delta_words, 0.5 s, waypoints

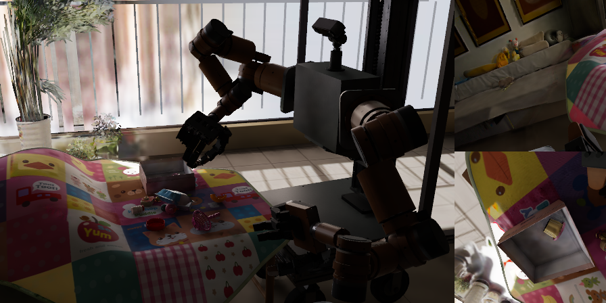R -120 706 1817, -25 96 8, 80 16 57, 40, tips -91 -73 149, -114 -134 145, -70 -129 147, -37 -90 42, -19 -109 34. L 103 743 1212, -85 40 -33, -47 -31 83, 151, tips -95 46 167, -184 208 114, -159 232 111, -37 91 42, -19 109 34. Camera 843, 0 34 94, 100 0 0

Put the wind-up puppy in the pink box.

R left 125 down 47 away 105 tipaway 10 cw 7 tipright 8 close 2t500500500i500500500m500500500r500500501l500500500 Lt500500500m500500500r500500499l500500500
